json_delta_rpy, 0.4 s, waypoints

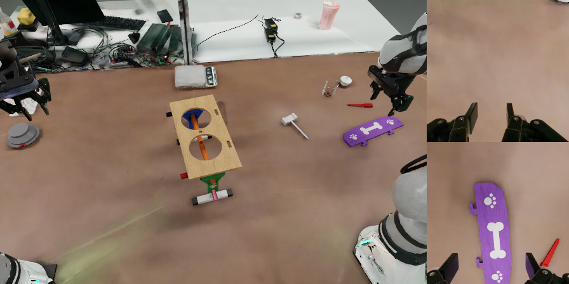R 457 -687 140, -1 -1 -100, 97 25 -1, 87. L 386 442 305, 0 0 -100, -41 91 0, 42. Camera -202 3 857, 62 -6 -79, -10 -99 0

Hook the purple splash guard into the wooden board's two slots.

{"right": {"position": {"x": -7.5, "y": 10.2, "z": -134.0}, "rotation": {"roll": 1.4, "pitch": -0.2, "yaw": 2.6}, "grip": 1.00}, "left": {"position": {"x": 0.2, "y": -0.1, "z": 0.1}}}
